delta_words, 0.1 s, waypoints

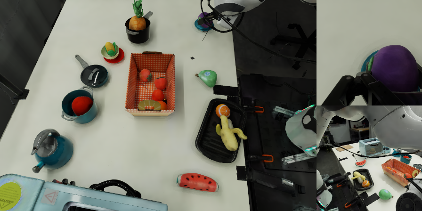R 246 715 863, -37 78 51, 82 2 57, 64. Camera 748, 1 89 46, 100 -2 0

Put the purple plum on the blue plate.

R up 1 near 2 tipleft 1 open 19
